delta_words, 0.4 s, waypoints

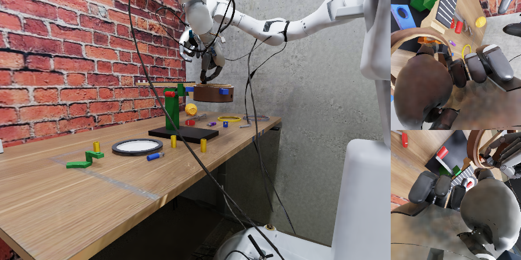R -6 -97 1008, 40 86 -31, 87 -46 -16, 24, tips -63 -146 228, -60 -177 227, -30 -140 134, -6 -137 139, 10 -146 127. L 36 -4 918, -52 74 42, 60 -4 80, 10, tips -54 160 214, -54 180 216, -28 153 120, -7 157 116, 12 161 110. Camera 242, 0 22 98, 100 0 0

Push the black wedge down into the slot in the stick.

R away 1 tipaway 0 open 2t501499500i501502499m500500500 L left 1 down 3 near 2 tipaway 0 close 10t500500500i500500500m500500500r500500500
